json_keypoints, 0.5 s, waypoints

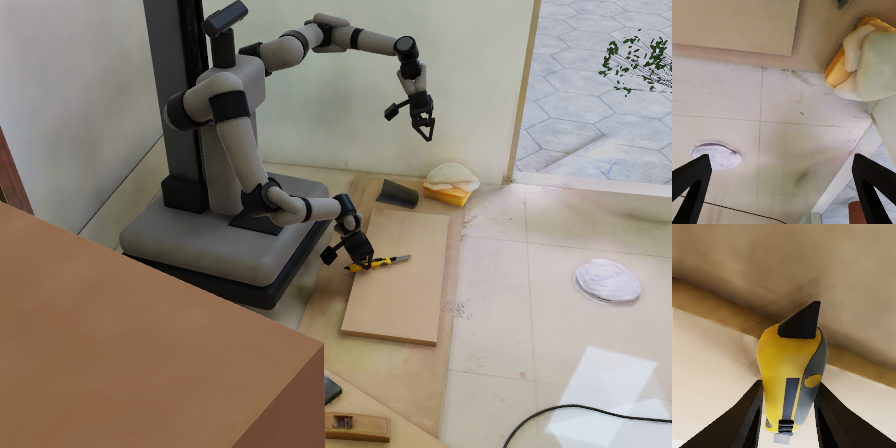R 359 60 48, 27 22 -94, -63 77 0, 32. L 448 368 348, 30 9 -95, -28 96 1, 89. Camera 843 -1511 1309, -28 77 -56, 94 34 0
{"right": {"points": [326.8, 33.3, 160.8, 375.8, 39.4, 48.4, 343.0, 79.6, 48.2]}, "left": {"points": [411.7, 356.9, 461.9, 432.7, 420.8, 348.5, 463.1, 315.7, 347.7]}}

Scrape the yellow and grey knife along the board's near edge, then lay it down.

{"right": {"points": [319.4, 80.3, 177.2, 356.3, 100.6, 64.3, 343.1, 115.6, 64.5]}, "left": {"points": [411.6, 356.9, 461.9, 432.8, 420.8, 348.5, 463.1, 315.7, 347.7]}}
